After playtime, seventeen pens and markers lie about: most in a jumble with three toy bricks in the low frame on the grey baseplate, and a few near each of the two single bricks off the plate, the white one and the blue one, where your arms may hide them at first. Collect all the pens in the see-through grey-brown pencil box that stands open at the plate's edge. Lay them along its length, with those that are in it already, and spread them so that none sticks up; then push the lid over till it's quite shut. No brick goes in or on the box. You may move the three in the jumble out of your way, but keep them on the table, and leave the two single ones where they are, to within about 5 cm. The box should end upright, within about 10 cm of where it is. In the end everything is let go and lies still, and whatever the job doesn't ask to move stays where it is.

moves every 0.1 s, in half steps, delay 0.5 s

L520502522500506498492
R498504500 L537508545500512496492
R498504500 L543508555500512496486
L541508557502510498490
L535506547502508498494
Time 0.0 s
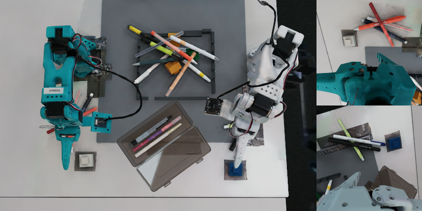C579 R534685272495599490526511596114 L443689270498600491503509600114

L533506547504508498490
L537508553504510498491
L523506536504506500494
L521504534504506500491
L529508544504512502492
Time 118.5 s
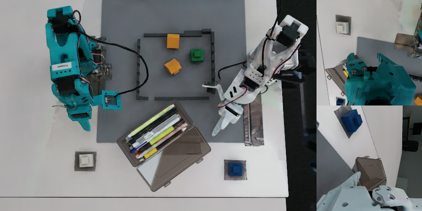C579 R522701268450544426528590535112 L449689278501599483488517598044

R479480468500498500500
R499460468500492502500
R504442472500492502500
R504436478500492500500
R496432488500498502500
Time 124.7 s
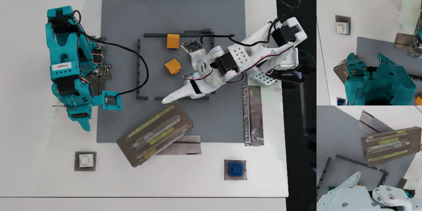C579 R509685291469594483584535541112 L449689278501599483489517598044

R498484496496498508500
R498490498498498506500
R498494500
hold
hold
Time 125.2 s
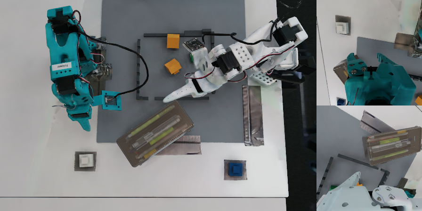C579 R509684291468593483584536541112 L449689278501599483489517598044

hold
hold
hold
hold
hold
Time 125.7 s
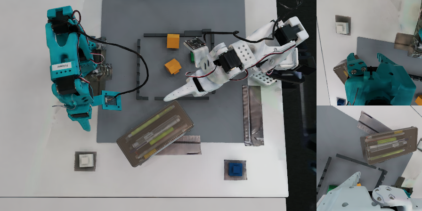C579 R509683291466592482583538540112 L449689278501599483489517598044

hold
hold
hold
hold
hold
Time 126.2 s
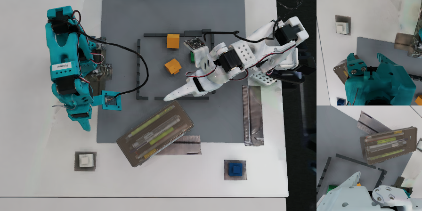C579 R509683291466592482583538540112 L449689278501599483489517598044

hold
hold
hold
hold
hold
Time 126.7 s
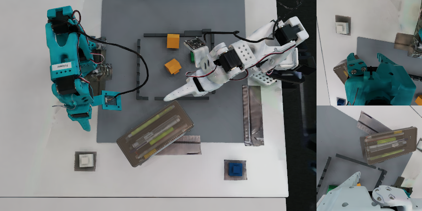C579 R509683291466592482583538540112 L449689278501599483489517598044

done
